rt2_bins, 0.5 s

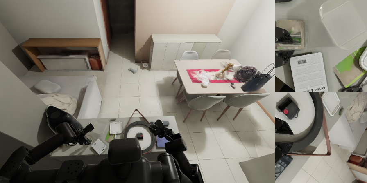R 361 -209 133, 55 46 -69, 70 -71 9, 15. L 285 340 45, 10 -12 -99, -77 -63 0, 14. Camera -75 -50 1149, 65 -4 -76, -4 -100 2

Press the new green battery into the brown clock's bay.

0 128 128 128 128 128 128 221 112 167 139 63 76 136 220
